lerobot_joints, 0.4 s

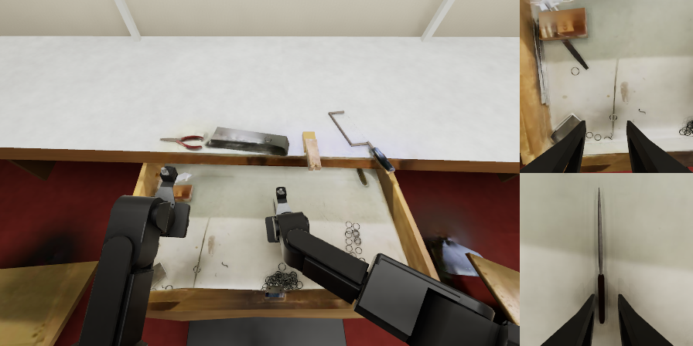R joints -11 10 61 -79 -30 -48 56, 413 -41 36, 24 2 -97, 12 -99 0, 23. L joints -12 -7 -1 115 7 0 -89, 386 218 184, 23 -2 -97, -7 -100 0, 41. Torso joints 47. Base. Camera 219 24 710, 49 0 -87, 0 -100 0
{"right_j1.pos": -10.8, "right_j2.pos": 9.9, "right_j3.pos": 60.6, "right_j4.pos": -79.2, "right_j5.pos": -29.8, "right_j6.pos": -47.9, "right_j7.pos": 55.6, "right_grip.pos": 23, "left_j1.pos": -11.8, "left_j2.pos": -6.6, "left_j3.pos": -1.1, "left_j4.pos": 114.6, "left_j5.pos": 6.6, "left_j6.pos": 0.0, "left_j7.pos": -89.2, "left_grip.pos": 41, "t1.pos": 46.8, "forward.pos": 0.0, "left.pos": 0.0, "turn_left.pos": 0.0}

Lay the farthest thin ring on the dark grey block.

{"right_j1.pos": -7.4, "right_j2.pos": 20.5, "right_j3.pos": 60.2, "right_j4.pos": -96.6, "right_j5.pos": -26.4, "right_j6.pos": -55.4, "right_j7.pos": 62.5, "right_grip.pos": 56, "left_j1.pos": -4.9, "left_j2.pos": -17.1, "left_j3.pos": -4.8, "left_j4.pos": 99.1, "left_j5.pos": 16.8, "left_j6.pos": -8.7, "left_j7.pos": -86.0, "left_grip.pos": 40, "t1.pos": 46.8, "forward.pos": 0.0, "left.pos": 0.0, "turn_left.pos": 0.0}
